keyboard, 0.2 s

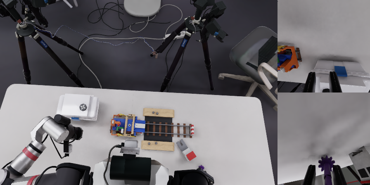R 371 1323 19, 16 79 59, -81 -24 54, 27. L -356 1145 208, 12 99 8, -99 11 9, 21. Camera 1358, -1 93 37, 100 1 0

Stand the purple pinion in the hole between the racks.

R> d1 f2 w2 x5 L> x1
